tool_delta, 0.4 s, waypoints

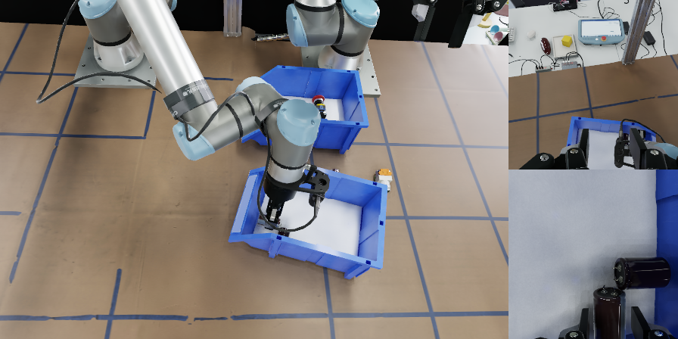R 92 746 291, -6 97 -23, -26 -24 -94, 40. L 240 247 336, -12 76 -63, -99 -2 17, 41. Camera 805, 6 87 50, 100 -7 0

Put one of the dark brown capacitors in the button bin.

R498500507500500500500 L500500500500500500499
